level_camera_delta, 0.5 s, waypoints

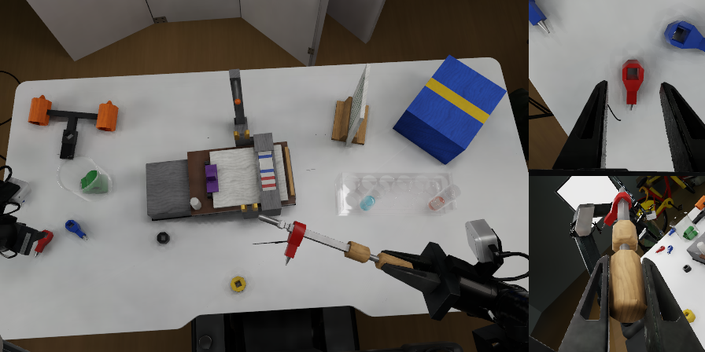R 173 574 55, -93 -19 31, 9 70 71, 22. L -475 828 143, 8 96 25, 95 0 -32, 43. Camera 895, 0 95 30, 100 0 0

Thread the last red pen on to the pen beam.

R500500500500500500478 L501530495500500500501
